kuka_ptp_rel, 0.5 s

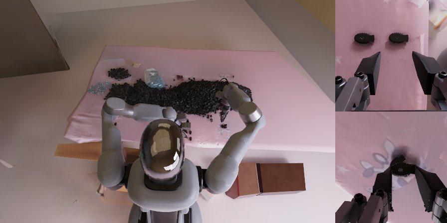R joints 33 55 -106 47 49 -39 -66, 559 -409 68, -16 -5 -99, 77 -63 -9, 29. L joints -25 -76 88 -86 -71 30 19, 427 -134 49, -3 -47 -88, -100 -1 4, 41. Camera -196 -27 1273, 56 3 -83, 5 -100 0

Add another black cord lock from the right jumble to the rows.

R: PTP_REL {A1 16.54, A2 0.51, A3 -25.09, A4 22.69, A5 65.96, A6 -1.24, A7 44.40}
R: GRIP(22.9)
L: PTP_REL {A1 -2.26, A2 15.33, A3 -0.08, A4 -14.68, A5 -18.16, A6 6.19, A7 -23.88}
L: GRIP(42.5)
